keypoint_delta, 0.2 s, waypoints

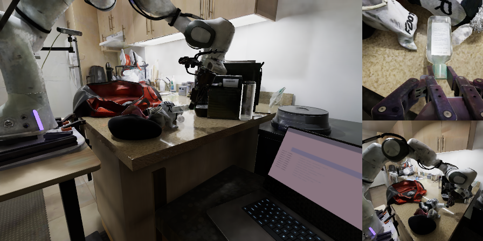R 53 144 772, -35 92 15, 40 0 92, 25. Camera 247, 0 27 96, 100 0 0

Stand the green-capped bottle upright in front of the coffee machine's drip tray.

R499499500514501523493500477
